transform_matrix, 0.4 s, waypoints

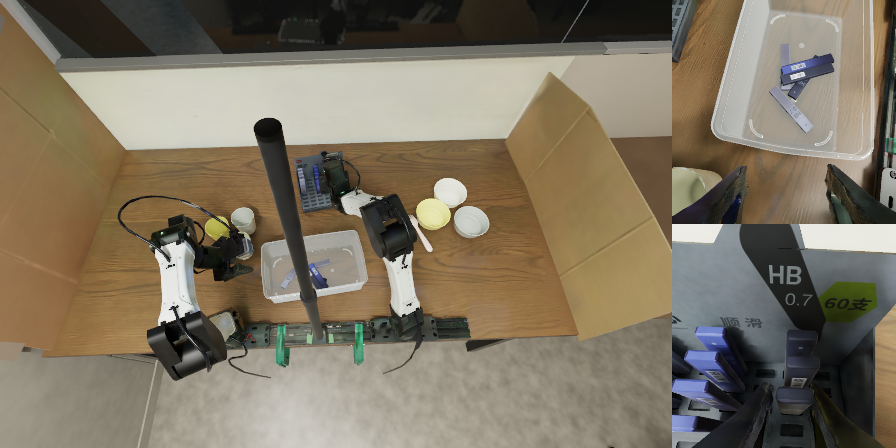R 541 -48 90, 83 15 -54, 19 -98 3, 24. L 173 195 181, 18 -64 -74, -96 -28 0, 49. Camera -166 -43 1007, 48 -2 -88, -4 -100 0
right matrix: 0.525 0.194 0.829 0.541 0.130 -0.981 0.147 -0.048 0.841 0.030 -0.540 0.090; gripper: 0.024
left matrix: 0.210 -0.960 0.184 0.173 -0.715 -0.279 -0.641 0.195 0.667 0.003 -0.745 0.181; gripper: 0.049

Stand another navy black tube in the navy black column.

right matrix: 0.521 0.237 0.820 0.538 0.138 -0.972 0.193 -0.038 0.842 0.013 -0.539 0.093; gripper: 0.039
left gripper: 0.050
